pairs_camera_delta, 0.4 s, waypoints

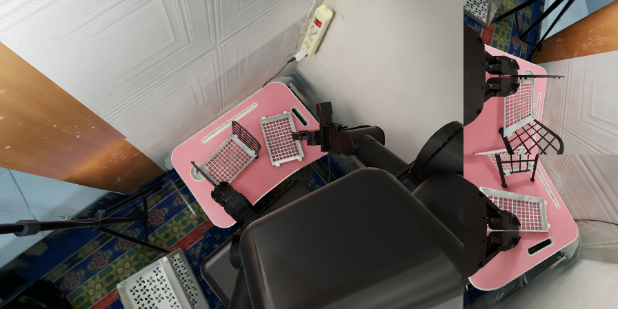R 274 -84 1167, -34 -14 93, 93 -17 32, 2. L -50 129 1042, -54 -37 75, 69 -71 16, 5. Camera 1153, -1 -23 -97

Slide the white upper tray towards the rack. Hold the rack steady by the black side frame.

R: position x=+12 y=+11 z=-1 rotation rx=+0.5 ry=+0.6 rz=+3.5 grip=-2 | L: position x=+0 y=+0 z=+0 rotation rx=+0.0 ry=+0.0 rz=+0.1 grip=-5
